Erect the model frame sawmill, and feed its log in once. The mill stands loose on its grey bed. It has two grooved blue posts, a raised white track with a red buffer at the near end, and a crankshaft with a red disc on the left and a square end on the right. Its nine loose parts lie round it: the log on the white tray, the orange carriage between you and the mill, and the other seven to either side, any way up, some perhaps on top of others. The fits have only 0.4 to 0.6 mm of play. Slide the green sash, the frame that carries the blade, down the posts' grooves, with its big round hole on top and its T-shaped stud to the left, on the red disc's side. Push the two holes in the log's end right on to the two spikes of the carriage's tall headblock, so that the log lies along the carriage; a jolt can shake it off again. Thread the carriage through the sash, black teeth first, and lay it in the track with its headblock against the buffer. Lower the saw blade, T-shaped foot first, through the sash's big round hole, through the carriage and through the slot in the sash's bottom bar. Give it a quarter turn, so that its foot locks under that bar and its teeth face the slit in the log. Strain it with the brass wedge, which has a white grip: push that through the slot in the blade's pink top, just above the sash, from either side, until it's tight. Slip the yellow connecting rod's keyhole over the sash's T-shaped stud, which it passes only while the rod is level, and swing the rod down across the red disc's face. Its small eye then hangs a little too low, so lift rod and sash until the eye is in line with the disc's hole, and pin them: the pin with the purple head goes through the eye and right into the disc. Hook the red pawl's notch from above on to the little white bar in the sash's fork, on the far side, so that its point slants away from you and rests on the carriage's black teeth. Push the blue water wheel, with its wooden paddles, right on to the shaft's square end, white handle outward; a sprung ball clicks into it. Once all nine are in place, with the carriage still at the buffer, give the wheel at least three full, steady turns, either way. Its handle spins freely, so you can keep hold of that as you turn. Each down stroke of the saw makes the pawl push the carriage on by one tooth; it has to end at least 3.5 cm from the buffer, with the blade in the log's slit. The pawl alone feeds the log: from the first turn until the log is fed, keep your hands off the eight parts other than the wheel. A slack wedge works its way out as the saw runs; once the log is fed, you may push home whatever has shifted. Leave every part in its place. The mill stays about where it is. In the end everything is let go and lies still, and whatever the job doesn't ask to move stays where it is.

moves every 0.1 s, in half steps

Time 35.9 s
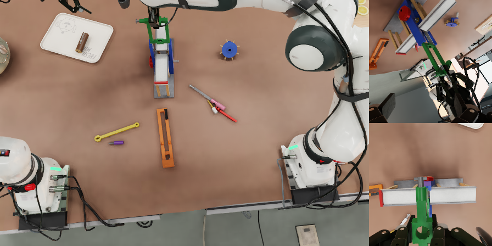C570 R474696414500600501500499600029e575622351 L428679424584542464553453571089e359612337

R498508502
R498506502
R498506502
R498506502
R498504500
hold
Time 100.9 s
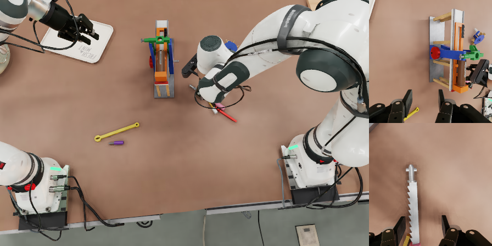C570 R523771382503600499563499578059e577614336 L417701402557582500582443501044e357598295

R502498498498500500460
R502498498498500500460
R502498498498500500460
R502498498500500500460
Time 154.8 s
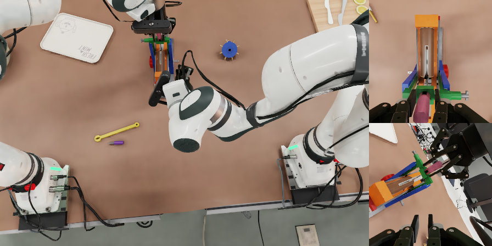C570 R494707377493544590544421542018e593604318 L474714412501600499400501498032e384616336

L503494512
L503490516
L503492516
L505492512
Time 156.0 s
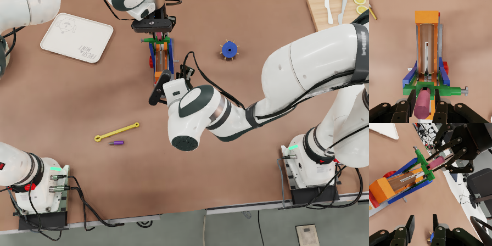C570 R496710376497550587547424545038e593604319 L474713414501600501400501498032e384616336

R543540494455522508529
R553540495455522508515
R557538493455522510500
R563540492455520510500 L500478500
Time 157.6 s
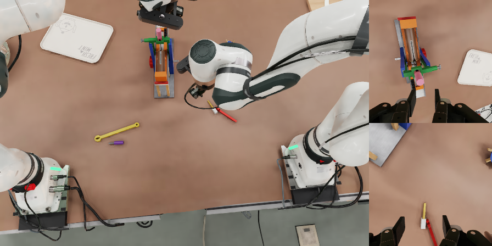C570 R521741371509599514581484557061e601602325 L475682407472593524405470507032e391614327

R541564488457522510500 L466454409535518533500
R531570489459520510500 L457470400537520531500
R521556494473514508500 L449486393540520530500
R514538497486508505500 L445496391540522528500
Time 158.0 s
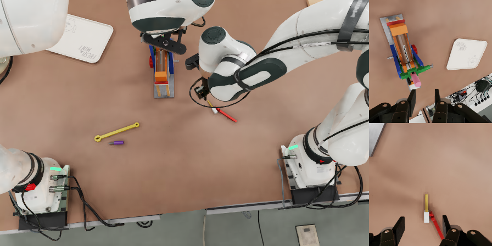C570 R525749369506600495586498551061e598603328 L476678394464582544411456509032e391609317

R508518497494504503500 L447500421530516521500
R503502494 L448508425531518517500
R502496496 L450512427533520513500
R502496498 L455512444525516510500
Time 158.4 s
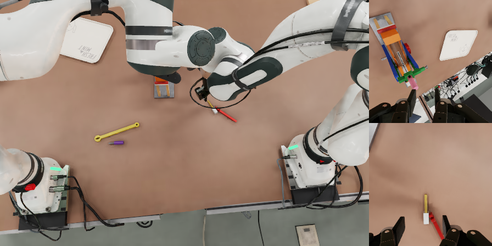C570 R526751369505600493587499550061e596604329 L474678384462572558415449509032e387605309

R502496498 L456516432529520509500
R504496498 L456516426533522509500
R504496496 L457514442528520506500
R504496496 L454518432530522507500
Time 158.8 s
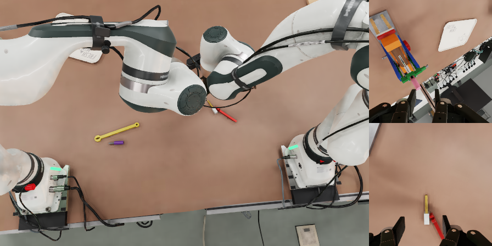C570 R525751369504600493587500550061e596604329 L474681372468561573417445509032e383602301

R505496494 L454520428532524505500
R506496497 L455514446526520504500
R506498497 L453520438528524502500
R504498498 L456522436530526501500
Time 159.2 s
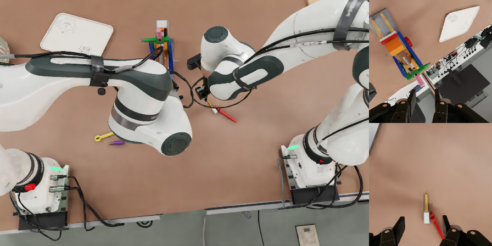C570 R526750369504600493587500550061e597604329 L473684362477550583418444511032e379601295

L456516452524520500500
L453520444526524498500
L455520440528528497500
L456526432531534495500
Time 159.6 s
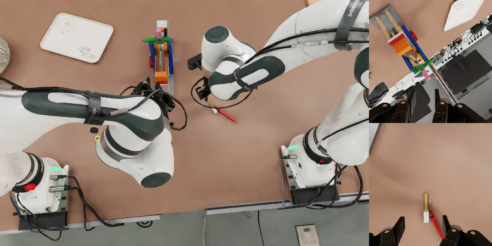C570 R526750369504600493587500550061e598603329 L473687354488541590418445514032e376600290

L453530423533538493500
L451530423531540491500
L448528427531540491500
L450526435529540489500
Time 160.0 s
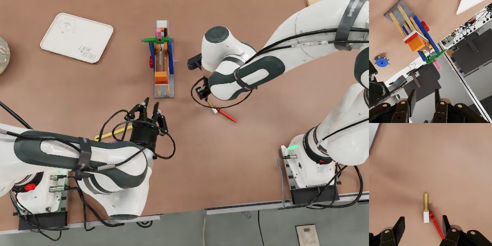C570 R526750369504600493587500550061e598603329 L473693339509528595418447524032e371599284

L453522446525538488500
L455516466519528492500
L456510478517524493500
L461506486515522493500
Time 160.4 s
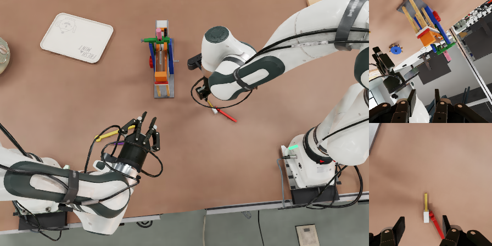C570 R526750369504600493587500550061e598603329 L471698328530518594420451535032e368599280

L463506489512520495500
L463504493512518495500
L462500503510512497500
L463498505510512497500
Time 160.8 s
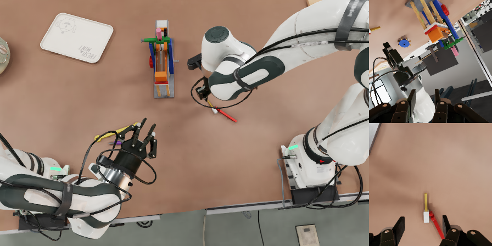C570 R526750369504600493587500550061e598603329 L471700324540514591422453541032e366599279

L465496507510512497500
L465498505510514497500
L463498505510516495500
L463498505510518495500
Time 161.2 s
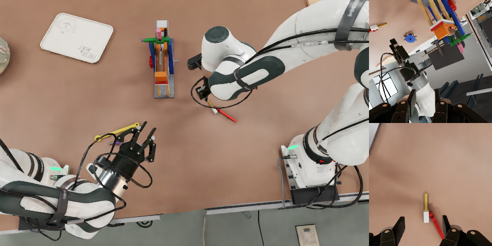C570 R526750369504600493587500550061e598603329 L471701321548511587424454547032e365599278

L463494511510512497500
L462492517508506499500
L464488521508500501500
L468488523506500501500
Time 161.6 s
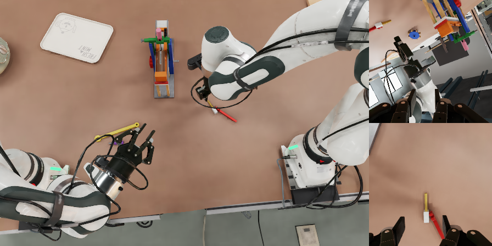C570 R526750369504600493587500550061e598603329 L470701320552509585426455550032e363599277

L468490523506498503500
L468490523506498503500
L470488523506498501500
L478486520506498501500
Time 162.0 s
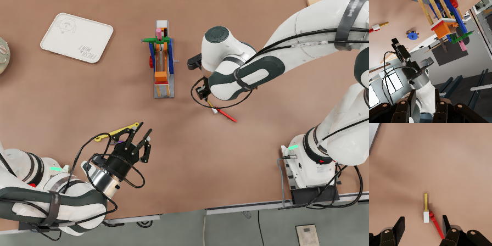C570 R526750369504600493587500550061e598603329 L467702322552508585426453549032e361600276

L487486513
L495490506
L502496502
hold
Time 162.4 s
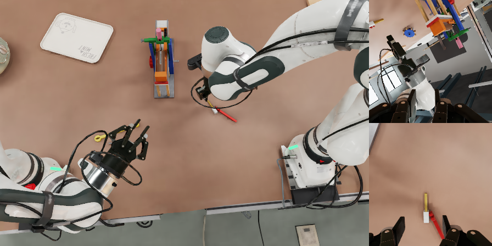C570 R526750369504600493587500550061e597603329 L466699323552506585426453548032e358600274

L502506500
L502506498
L502506498
L502506496
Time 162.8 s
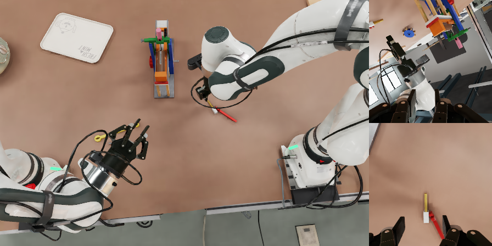C570 R526750369504600493587500550061e597603329 L466699323552506585426453548032e358600274

L502506496
L502506496
L504504496
L504504496
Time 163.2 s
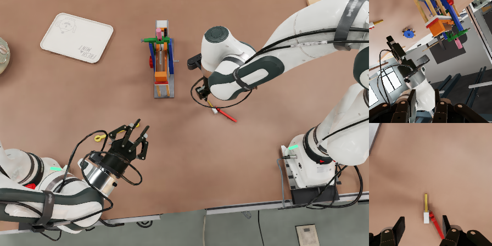C570 R526750369504600493587500550061e597603329 L466700323551506586426453548032e358600274

L504506498
L502506500
hold
hold
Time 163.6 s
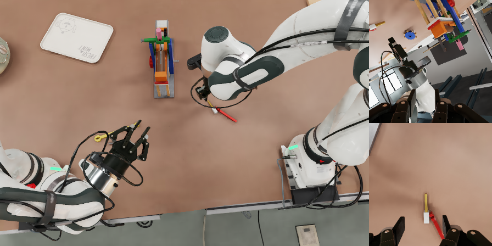C570 R526750369504600493587500550061e597603329 L466701323551508586426453548032e359600274

L500496502
L500494502
L500494502
L500494502
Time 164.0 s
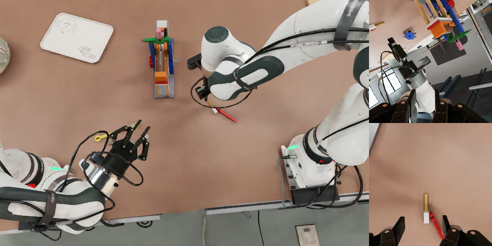C570 R526750369504600493587500550061e597603329 L466701323551508586426453548032e359600275

hold
hold
hold
R497530506500500500464
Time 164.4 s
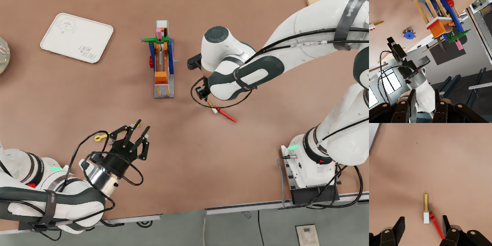C570 R526750369504600493587500550060e597604329 L466700323551507586426453548032e359600275

R493556511500500500464
R491566515500500500465
R491574513500502500481
R491570509
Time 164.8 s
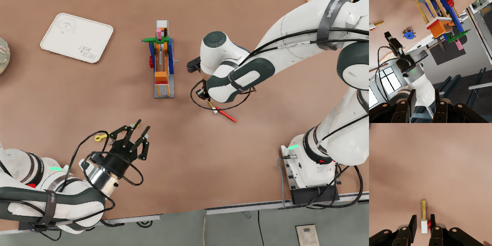C570 R526759371504600493587500550025e591606332 L466700323551507586426453548032e359600275

R491550505
R492538503
R492528501
R494524499
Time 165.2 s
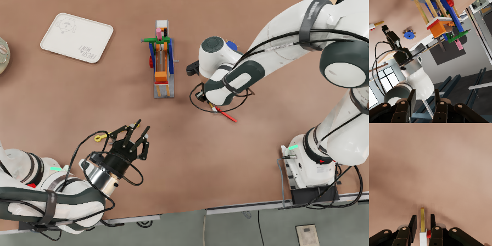C570 R526765371505600493587499550025e586609335 L466700323551507586426453548032e359600275

R494524497
R494522495
R494518495
R494516495
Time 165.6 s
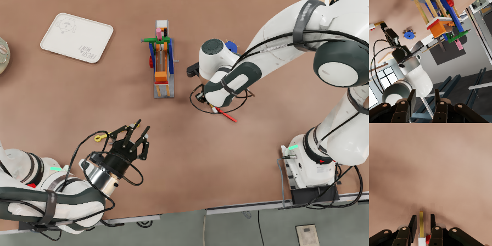C570 R526768371505600493587499550025e584611336 L466700323551507586426453548032e359600275

R495512493
R493512493
R493510493
R493508493
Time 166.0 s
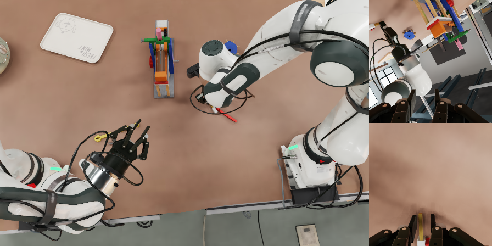C570 R526770371505600493587499550025e582612337 L466700323551507586426453548032e359600275

R493508493
R493508493
R493506493
R493506493
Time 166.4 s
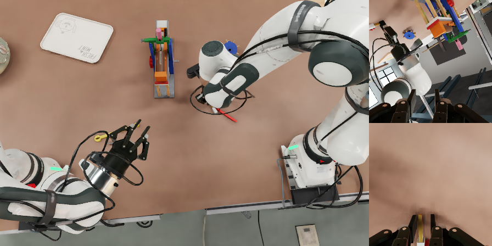C570 R526770372505600493587499550025e582612337 L466700323551507586426453548032e359600275

R493504493
R493504493
R493502493
R493502491
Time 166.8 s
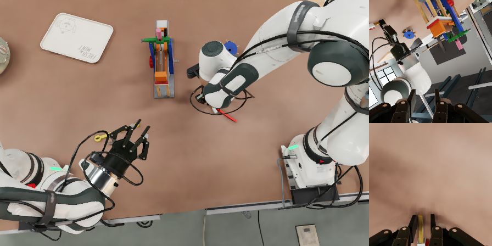C570 R526771371505600493587499550025e582612337 L466700323551507586426453548032e359600275

R495502493
R497502494
R500502496
hold
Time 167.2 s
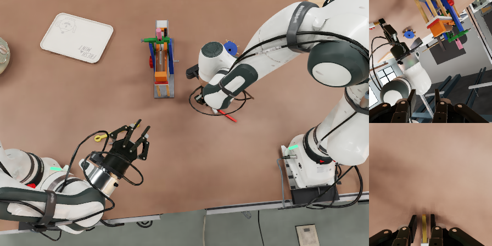C570 R525771371504600493587500549025e581612337 L467700323551507586426453548032e359600275

hold
R504502498
R504502498
R504502498
R504502498
R504502498
R504502498
R504502498
R504502498
hold
R504498498
R504496498
R504496498
R504496498
R504496498
R504496498
R504496498
R504496498
R504496498
R504496498
R504494498
R504494498
R504494498
R504494498
R504494498
R504494498
R504494498
R504494498
R504494498
R504494498
R504494498
R504494498
R504494498
R504494498
R504494498
R504494498
R504494498
R502494500
R500494500
R500496502
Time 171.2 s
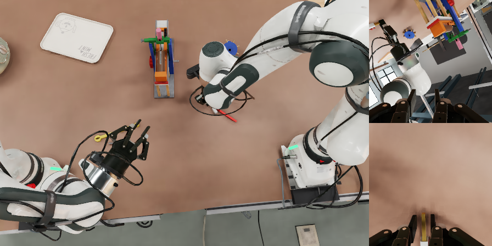C570 R525770371503600493587500549025e582612337 L466700323551507586426453548032e359600274

hold
hold
R500502500500500498475
R500502500500500498475
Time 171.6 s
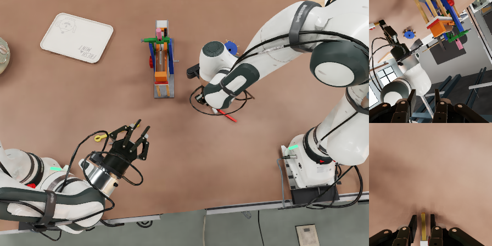C570 R525770371504600493587500549016e582612337 L466700323551507586426453548032e359600274

R500500500500500498476
R498500500500500500492
R498500502500500500495
R498500502500500500495
R498500502500500500495
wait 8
R498486502 L514502525498500498500
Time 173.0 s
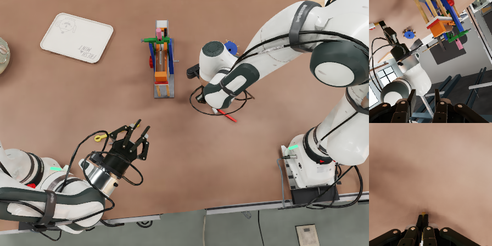C570 R525770370504600493587500549005e582612337 L466700323551507586426453548032e359600274

R498470502 L530504551
R500456500 L541510576494498497500
R500462500 L532514565492496499500
R496446502504504500495 L538522566494494501500
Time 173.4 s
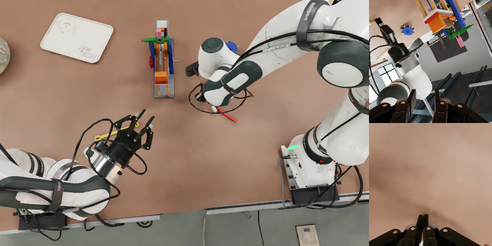C570 R524765370504600492587501550005e585610335 L470698332553505585426454549032e361600276

R492436501506510503495 L548524565498496504500
R492440501506512503495 L549526557498496504500
R482430498508518505495 L536528543496494504500
R474422496509524507495 L526526526496494502500
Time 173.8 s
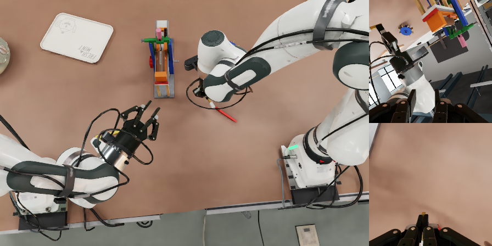C570 R522757371501600493589502546005e590607333 L474699339553505585427452549032e366599280

R474430494509524507495 L519520512496496502500
R467428489511530509495 L516512505
R463426489511534511495 L514510505
R469440489509530511495 L514508505
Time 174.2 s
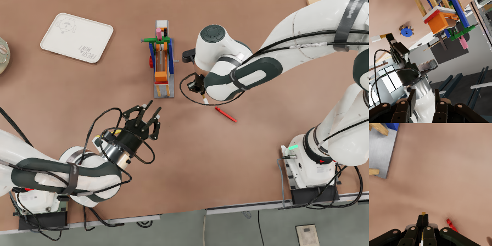C570 R515745371495600499595505532005e597603328 L475700340552506585427453549032e368599282

R465438487509534513495 L512510505
R461436486509538515495 L510512503
R471452489507530513495 L506512501
R463450485507532517495 L502508498
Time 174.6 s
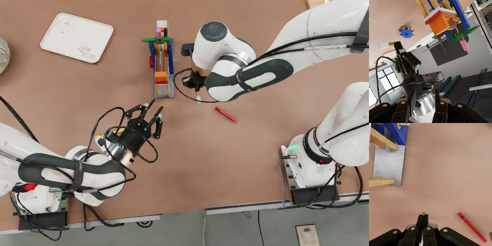C570 R509736370489599504598510516005e602602325 L477702341551508586426453548032e371599284

R457448484506536519495 L500502496
R450444479506542523495 L498496496
R444440475506544527495 L498492496
R444438471503544528495 L498490498
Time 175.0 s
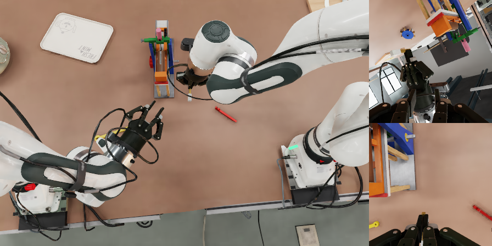C570 R502727369481598509598519497005e606600322 L477703340551508586426453549032e372599285

R447438469501544528495 L496492500
R451438467499544530495 L496492502
R455436466497544530495 L496492502
R459438464495540530495 L496492502
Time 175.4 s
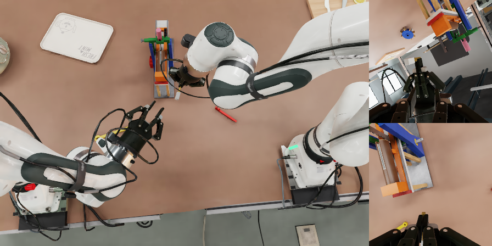C570 R494717365471595514592532475005e610600320 L477702340551508585426453548032e372599285

R467442465496536528495 L496492502
R475452470496530524495 L496494502
R482460474496524522495 L496496502
R488468481496520518495 L496500502
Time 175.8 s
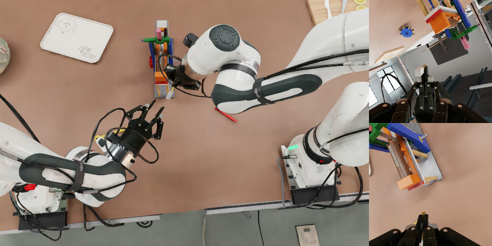C570 R489710362464592516584539463005e613599317 L477701340551507586426453548032e371599285

R491476485499516516495 L494504499
R493480487499514514495 L494506499
R495484490499512512495 L494506499
R497484490499512512495 L496506500
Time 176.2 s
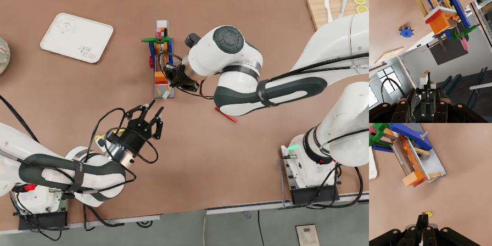C570 R488706360460590517579543457005e615599316 L477701340551507586426453548032e371599284

R497484492499512510495
R497484492499512510495
R499490494499508508495
R498494496499506508495
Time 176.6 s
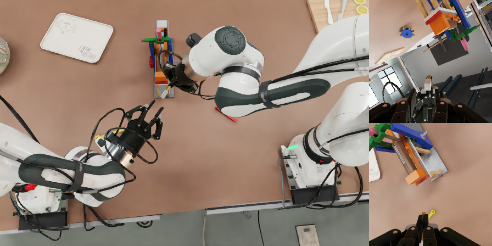C570 R487703359458589518576545453005e616599315 L477702340551507585426452548032e371599284

R500498496499504506495
R500502496499504506495
R502502496499504506495
R502502496499504506495
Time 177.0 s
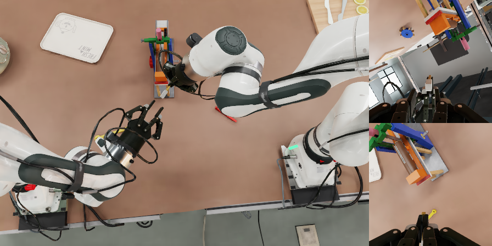C570 R487703359458589518575546453005e617599315 L477702340551507585426452548032e371599284

R502502496
hold
hold
hold
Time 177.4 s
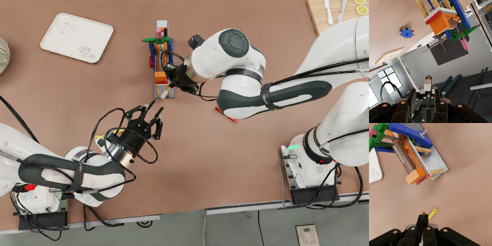C570 R487704358456588518574547452005e617599315 L477702340551507585426452548032e371599284

hold
hold
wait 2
L509500517
L515500529
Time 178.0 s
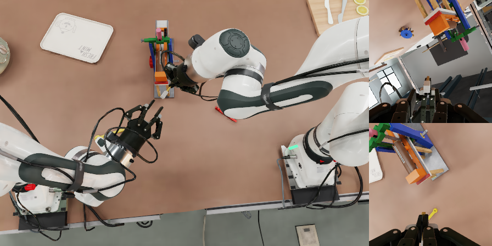C570 R487703358456588519574547452005e617599315 L476702341551507586426453548032e371599284

L517500532
L527500531
L534502527
L532504519500506500500
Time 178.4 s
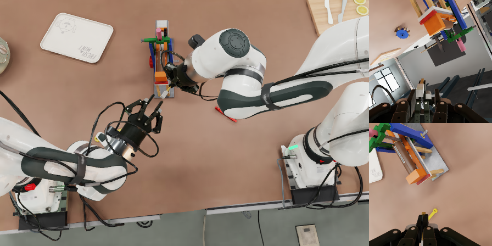C570 R487703358456588519574547452005e617599315 L476701346549507587425453546032e371599285

L535508517500506500500
L533512515500506502500
L535514515
L537516517
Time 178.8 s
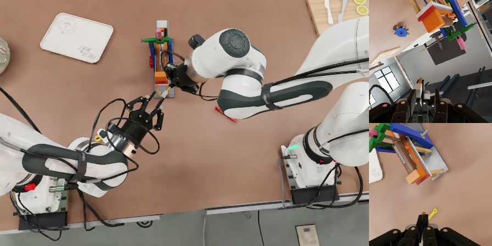C570 R487703358456588519574547452005e617599315 L477700347550506586425452546032e371599286

L536518519
L538518521
R496500496 L536518519
R495500493 L535518515
